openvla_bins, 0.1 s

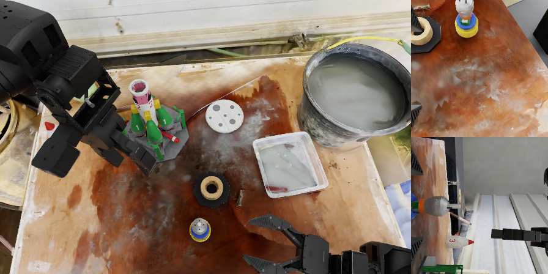R 97 234 620, -97 -22 9, 24 -88 42, 70. L -152 65 583, 26 58 77, -88 -19 43, 81. Camera 761, 0 -44 -90

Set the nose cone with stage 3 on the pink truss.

128 128 128 128 128 128 166 117 122 132 135 128 122 192
